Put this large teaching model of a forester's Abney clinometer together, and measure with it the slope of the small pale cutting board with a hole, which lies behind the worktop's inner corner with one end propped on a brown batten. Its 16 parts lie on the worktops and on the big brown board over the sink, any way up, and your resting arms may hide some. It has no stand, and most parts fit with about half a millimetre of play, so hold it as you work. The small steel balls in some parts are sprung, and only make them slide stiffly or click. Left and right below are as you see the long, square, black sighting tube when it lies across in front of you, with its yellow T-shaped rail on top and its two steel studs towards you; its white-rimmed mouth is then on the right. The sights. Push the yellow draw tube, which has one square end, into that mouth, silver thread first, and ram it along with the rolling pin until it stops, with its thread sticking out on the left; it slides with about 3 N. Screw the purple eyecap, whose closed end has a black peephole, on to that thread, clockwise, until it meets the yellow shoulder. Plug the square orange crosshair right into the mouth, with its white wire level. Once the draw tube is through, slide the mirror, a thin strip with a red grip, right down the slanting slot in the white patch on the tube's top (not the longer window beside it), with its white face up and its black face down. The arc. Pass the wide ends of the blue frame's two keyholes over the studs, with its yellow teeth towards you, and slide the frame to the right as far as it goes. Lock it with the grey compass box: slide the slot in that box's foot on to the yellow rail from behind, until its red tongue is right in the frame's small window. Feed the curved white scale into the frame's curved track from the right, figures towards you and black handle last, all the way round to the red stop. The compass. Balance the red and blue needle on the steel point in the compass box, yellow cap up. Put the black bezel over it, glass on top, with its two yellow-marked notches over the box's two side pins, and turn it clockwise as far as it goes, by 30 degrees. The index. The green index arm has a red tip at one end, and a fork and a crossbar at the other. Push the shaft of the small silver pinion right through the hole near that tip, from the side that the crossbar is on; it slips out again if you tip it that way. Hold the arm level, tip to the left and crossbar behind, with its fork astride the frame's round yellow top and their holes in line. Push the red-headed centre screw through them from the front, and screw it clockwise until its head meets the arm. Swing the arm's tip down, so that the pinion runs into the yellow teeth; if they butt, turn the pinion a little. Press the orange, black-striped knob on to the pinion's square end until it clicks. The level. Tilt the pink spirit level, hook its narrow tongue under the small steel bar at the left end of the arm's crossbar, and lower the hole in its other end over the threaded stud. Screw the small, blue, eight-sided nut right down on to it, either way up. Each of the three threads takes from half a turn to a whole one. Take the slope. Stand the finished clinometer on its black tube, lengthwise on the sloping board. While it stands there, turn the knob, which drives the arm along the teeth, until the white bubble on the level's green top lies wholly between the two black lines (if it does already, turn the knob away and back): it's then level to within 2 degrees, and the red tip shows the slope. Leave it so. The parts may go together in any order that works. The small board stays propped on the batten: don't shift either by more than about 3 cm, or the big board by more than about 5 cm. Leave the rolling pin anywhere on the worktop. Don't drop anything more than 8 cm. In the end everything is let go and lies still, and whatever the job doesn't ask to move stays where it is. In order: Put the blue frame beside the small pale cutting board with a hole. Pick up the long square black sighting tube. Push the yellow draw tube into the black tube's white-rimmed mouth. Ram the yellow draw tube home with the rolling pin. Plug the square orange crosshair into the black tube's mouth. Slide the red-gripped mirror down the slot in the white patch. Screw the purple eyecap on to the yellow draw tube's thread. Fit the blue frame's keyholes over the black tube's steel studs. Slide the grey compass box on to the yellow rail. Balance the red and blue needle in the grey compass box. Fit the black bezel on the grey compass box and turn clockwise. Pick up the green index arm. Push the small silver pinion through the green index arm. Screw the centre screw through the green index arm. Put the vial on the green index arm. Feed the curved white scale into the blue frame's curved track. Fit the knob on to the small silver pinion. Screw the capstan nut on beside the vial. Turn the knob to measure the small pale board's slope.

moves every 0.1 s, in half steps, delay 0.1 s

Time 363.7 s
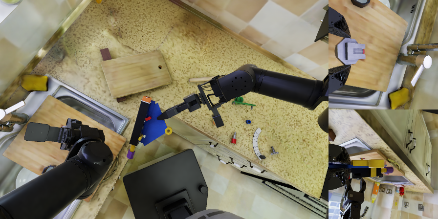C576 R515663273416539462474410465006e624587265 L428676259446584511515497599054e447557204

R501500498500502500494 L525494505501502488490
L525494505501502488490
L528492505500502486490
L532490507500504486490
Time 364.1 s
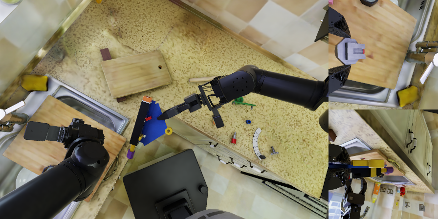C576 R515663273416539463474410465006e625587264 L433675260455588511516496599054e445555201

R501500498502502501494 L532490507500504486490
L533492506501504484490
L521492505502502489490
L522490503501502491490e497488491
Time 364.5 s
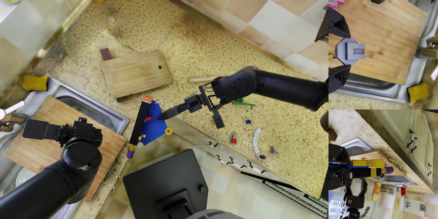C576 R515663273415539463474410464006e626587264 L438674261463592512518494598054e443554198

R501500498500502500494 L529490503500502486490e496488488
L530488506501504484490
L525488505502504487490
L528488505502504487490
